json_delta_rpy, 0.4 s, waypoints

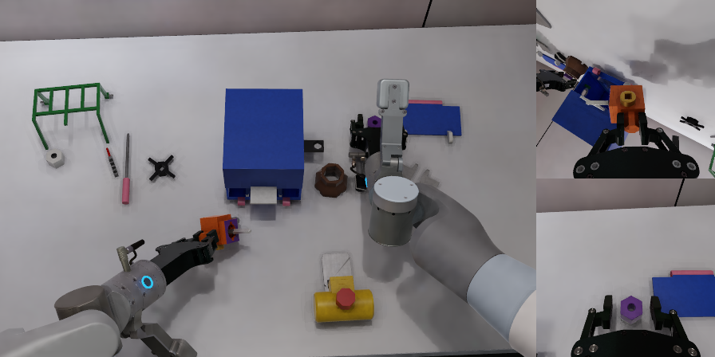R 702 -254 38, 86 -11 -49, -13 -99 -1, 43. L 504 36 74, 61 -51 -60, 22 84 -50, 16. Camera 114 -25 1039, 45 -4 -89, -9 -100 0

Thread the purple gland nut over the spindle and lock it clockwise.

{"right": {"position": {"x": 2.3, "y": 0.3, "z": -5.2}, "rotation": {"roll": 0.1, "pitch": 0.0, "yaw": 0.7}, "grip": 0.00}, "left": {"position": {"x": -0.6, "y": -0.7, "z": 0.1}, "rotation": {"roll": -0.4, "pitch": -0.2, "yaw": 0.3}, "grip": 0.00}}
